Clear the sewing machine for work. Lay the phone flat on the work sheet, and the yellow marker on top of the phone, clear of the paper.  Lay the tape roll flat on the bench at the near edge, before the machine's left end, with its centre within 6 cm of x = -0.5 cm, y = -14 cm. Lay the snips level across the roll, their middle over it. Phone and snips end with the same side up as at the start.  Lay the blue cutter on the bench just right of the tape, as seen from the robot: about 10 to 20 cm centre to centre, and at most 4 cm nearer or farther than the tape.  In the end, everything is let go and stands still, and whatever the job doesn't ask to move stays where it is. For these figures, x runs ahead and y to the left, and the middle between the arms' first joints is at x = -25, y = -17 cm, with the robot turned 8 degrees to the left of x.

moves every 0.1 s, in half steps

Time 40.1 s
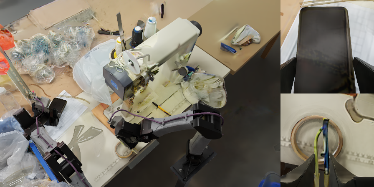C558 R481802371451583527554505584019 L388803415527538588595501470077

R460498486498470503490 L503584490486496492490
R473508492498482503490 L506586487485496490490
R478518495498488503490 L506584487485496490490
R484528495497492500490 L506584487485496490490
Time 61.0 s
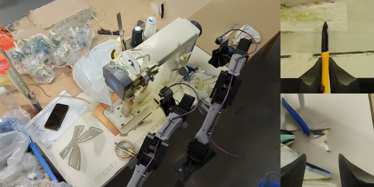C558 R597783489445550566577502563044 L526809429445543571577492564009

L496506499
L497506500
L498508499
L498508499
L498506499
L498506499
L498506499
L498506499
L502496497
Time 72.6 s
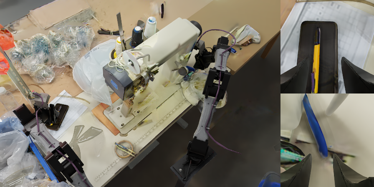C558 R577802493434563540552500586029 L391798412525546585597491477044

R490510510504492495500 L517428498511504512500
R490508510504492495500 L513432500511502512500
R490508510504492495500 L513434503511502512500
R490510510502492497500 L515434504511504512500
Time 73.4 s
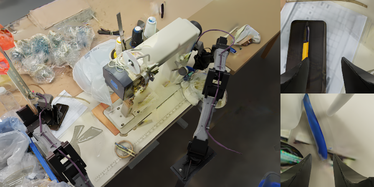C558 R576804494433564538549499587029 L395796410525547585597492476044

R491504508504496498500 L498440509511502512500
R492504507 L498442509511502512500
R492504507 L498440509511502512500
R493504505 L498446509511502509500
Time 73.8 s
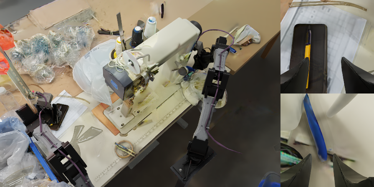C558 R576804494433564538548498588029 L395792410524545586597495476044

R495504506 L499464507508502506500
R499504504 L499486504
R500504503
hold
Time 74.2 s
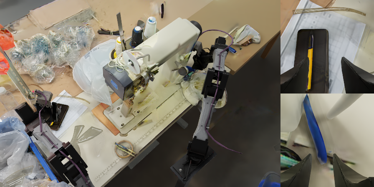C558 R575805494433564537547498588029 L395789411523544587597497476044

hold
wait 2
R499502502
R498506503500498500500
R492514504498496499500 L500504500
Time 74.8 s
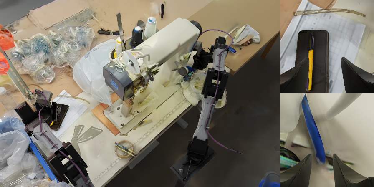C558 R575805495433564538547497588029 L395788411523543587597498476044

R489520504498494499500 L500506500
R490516500 L500506500
R494508498 L500506500
R497504498 L500506500
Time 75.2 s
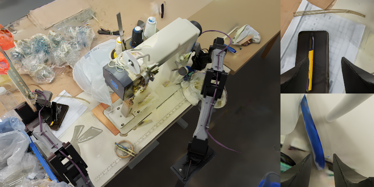C558 R574807496432564536545497589029 L395788411523543587597498475044

R500506497500498500500 L500506500
R498512496499496502500 L500506500
R498516496 L500506500
R498518496497496500500 L500506500
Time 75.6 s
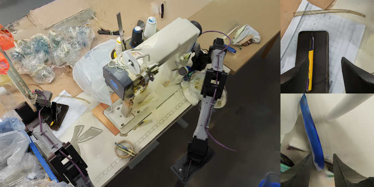C558 R574809496432564535543496590029 L395788411523543587597498475044

R498516496499494502500 L500506500
R498514496499494502500 L500506500
R498512499 L500506500
R498506499 L500506500
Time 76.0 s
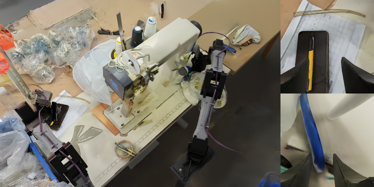C558 R574812496432565534541496591029 L395788411523543587597498475044

R497502498 L500506500
R498498496 L500506500
R498498496 L500506500
R498498496 L500506500
R498498496 L500506500
R498498496 L500506500
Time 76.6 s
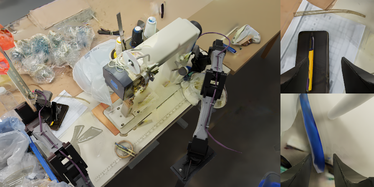C558 R574812496432565533541497591029 L395788411523543587597498475044

R498496499 L500506500
R498498499 L500504500
hold
hold
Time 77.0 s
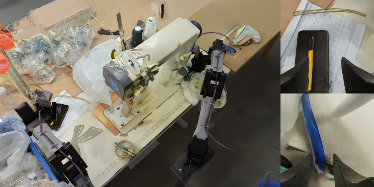C558 R573812496431564533541497591029 L395788411523543587597497475044

hold
hold
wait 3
R501500498500500500477
R501500498500500500477
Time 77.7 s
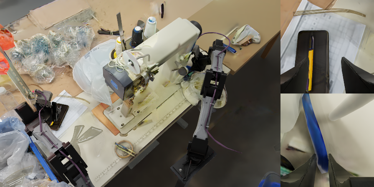C558 R573812496431564533541497591015 L395788411523543587597498475044

R501500498500500500490
R503502500500500497494
R501502498500500497494
R503502500501500498494
R504498501
R503496502
R506486505501504498490
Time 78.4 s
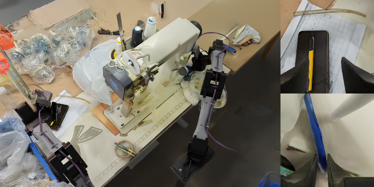C558 R573812495431564533541497591013 L395788411523543587597498475044

R510476510501506498490
R518458509504510498490
R522444510507512498490
R534430502507518498490
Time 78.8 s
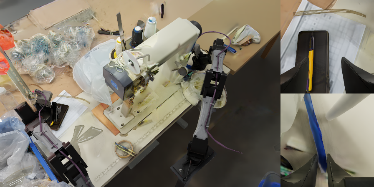C558 R575811496432564534543497590013 L395788411523543587597498475044

R545410495507520498490
R557386487510522497490
R561374482511522499490
R563378466510520500490
